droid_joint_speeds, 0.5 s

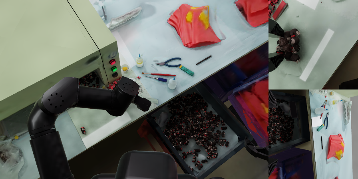R joints 36 -25 -78 -153 -27 69 71, 261 -436 201, 76 31 -58, 39 -92 2, 94. L joints -112 18 -127 -110 30 56 -53, 448 119 19, 12 25 -96, -90 44 0, 31. Camera 51 16 1142, 38 2 -92, 1 -100 -2

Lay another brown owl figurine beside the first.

[0.00, 0.00, 0.00, 0.00, 0.00, 0.00, 0.00, 0.00, -0.12, 0.05, 0.05, -0.07, -0.02, 0.00, -0.13, 0.75]
